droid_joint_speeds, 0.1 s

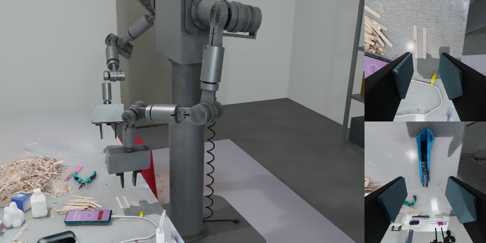R joints 134 -58 -16 91 40 -40 7, 303 -256 108, 8 29 -95, -96 28 0, 56. L joints -99 -86 142 -81 -18 74 45, 344 218 105, -1 -21 -98, -100 5 -1, 36. Torso joints 208. Base. Camera 714 1632 874, -36 -87 -34, -92 38 0

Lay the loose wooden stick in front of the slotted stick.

done
